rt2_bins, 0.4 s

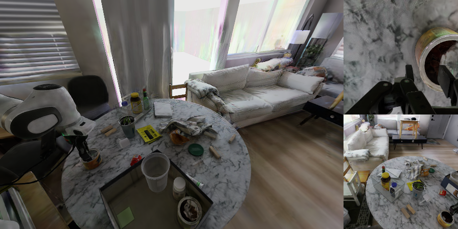R 338 21 96, 0 0 -100, 34 94 0, 36. Camera 240 -518 606, 67 47 -57, 58 -82 0

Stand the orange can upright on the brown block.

0 128 127 110 128 128 128 152
